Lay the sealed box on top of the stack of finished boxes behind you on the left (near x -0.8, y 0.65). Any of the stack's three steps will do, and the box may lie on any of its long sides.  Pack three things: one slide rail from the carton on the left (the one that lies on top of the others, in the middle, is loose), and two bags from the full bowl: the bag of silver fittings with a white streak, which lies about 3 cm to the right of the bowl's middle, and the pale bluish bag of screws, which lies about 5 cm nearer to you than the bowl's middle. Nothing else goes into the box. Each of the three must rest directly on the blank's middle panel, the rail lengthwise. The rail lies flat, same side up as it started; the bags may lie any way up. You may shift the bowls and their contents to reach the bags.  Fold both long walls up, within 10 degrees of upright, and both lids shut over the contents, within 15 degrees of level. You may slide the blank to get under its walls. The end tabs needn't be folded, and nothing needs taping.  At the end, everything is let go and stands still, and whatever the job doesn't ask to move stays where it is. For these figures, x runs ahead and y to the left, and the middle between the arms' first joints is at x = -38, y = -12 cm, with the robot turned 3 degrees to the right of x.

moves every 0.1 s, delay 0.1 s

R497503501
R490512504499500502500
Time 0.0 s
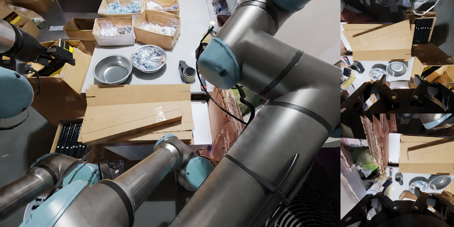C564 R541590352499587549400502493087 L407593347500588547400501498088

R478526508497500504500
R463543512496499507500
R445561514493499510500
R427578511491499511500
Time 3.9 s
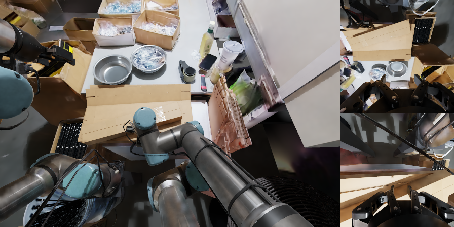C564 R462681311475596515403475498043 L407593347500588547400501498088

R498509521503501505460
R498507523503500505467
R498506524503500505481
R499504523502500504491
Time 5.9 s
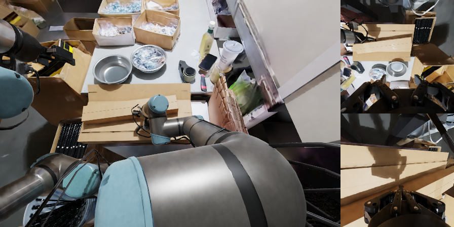C564 R461685337460589523409460498000 L407593347500588547400501498088

R500492521502500504500
R500487518501500504500
R500486514501500504500
R500483513501500505500
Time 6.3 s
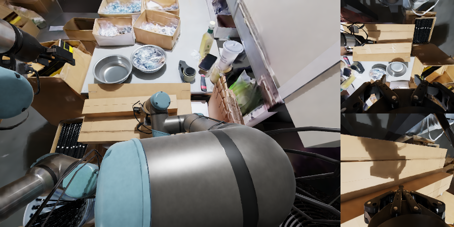C564 R461683342458587524410457498000 L407593347500588547400501498088

R500480514501500505500
R500483512501500504500
R500482514501500505500
R500481515501500505500
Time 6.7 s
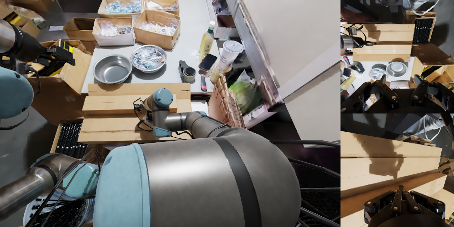C564 R461680344454586524411454498000 L407593347500588547400501498088

R500483514501500504500
R500482516501500505500
R500482517501500505500
R500484516501501504500
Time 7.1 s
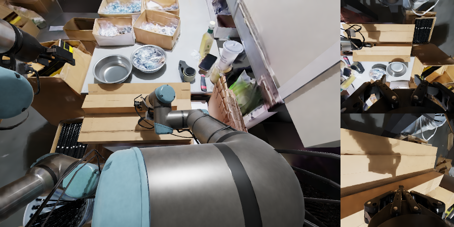C564 R461676346451584523413450498000 L407593347500588547400501498088

R501484518501501505500
R501484519501501505500
R501486517501500504500
R501486519501500504500
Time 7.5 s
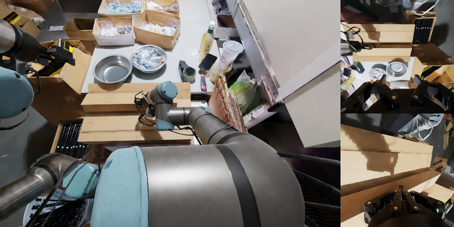C564 R461673350448582523416446498000 L407593347500588547400501498088

R501486520501500505500
R501489518501500504500
R501491516501500504500
R501493514
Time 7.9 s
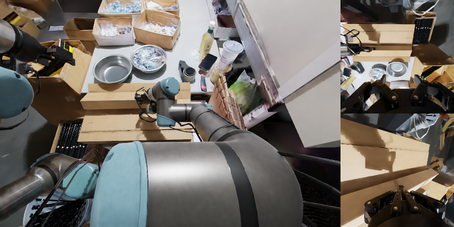C564 R461670353445580524418443498000 L407593347500588547400501498088

R502495512
R502495511500501502500
R502496510
R502497510
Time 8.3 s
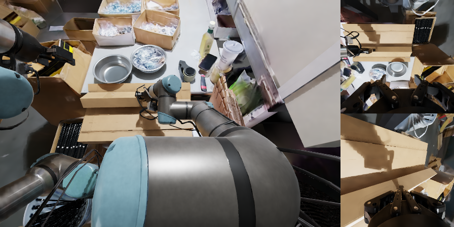C564 R460669356443579524419442497000 L407593347500588547400501498088

R502497509500501502500
R502498508
R502498507
R502499507
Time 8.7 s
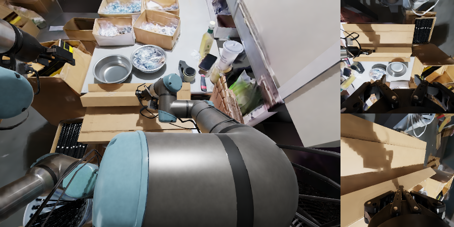C564 R460668357442578524420440498000 L407593347500588547400501498088

R502499507
R502499507500500501500
R502499506
R502499506
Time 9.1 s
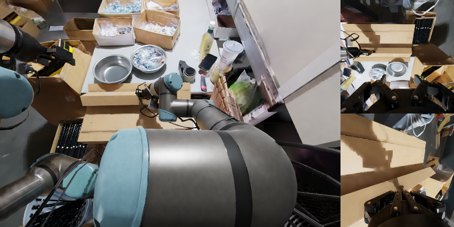C564 R460668359441577524420440498000 L407593347500588547400501498088

R502499506
R502499506
R502500506500500501500
R502500506
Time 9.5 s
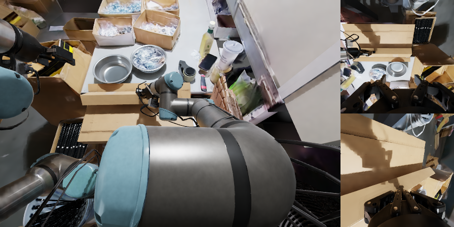C564 R460667359441577524421439498000 L407593347500588547400501498088

R502500506
R502500505
R502500504
R502501503
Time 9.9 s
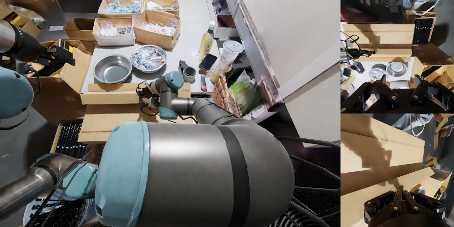C564 R460667360440576524421438497000 L407593347500588547400501498088

R502501502
R502501502
R502501502
R502501502
R502501501
R502501501
R502501501
R502501501
R502501501
R502501501
R502501501
R502501501 L501502502
R502501501 L504506507501503501500
R502501501 L509514515501507503500
R502501501 L515524524502513505500
R502501501 L521535532503518508500
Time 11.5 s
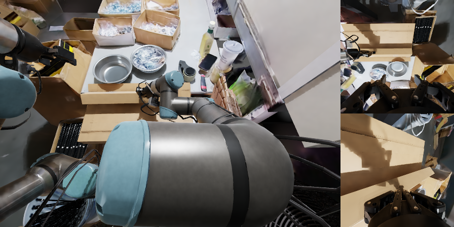C564 R460667361440576524421438497000 L408595350501588548400500501088

R502501501 L527546538505523510500
R502501501 L533556542506528512500
R502501501 L538565543507531514500
R502501501 L541573542508535516500
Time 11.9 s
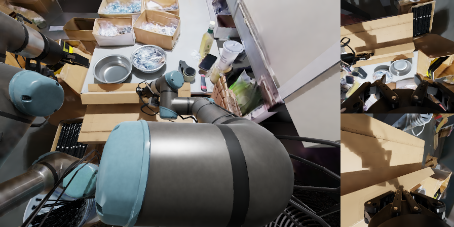C564 R460667361440576524421438497000 L415606359503586551403491521088

R502501501 L544579538509537518500
R502501501 L544583531509539519500
R502501501 L544585523510541520500
R502501501 L542586514511541521500
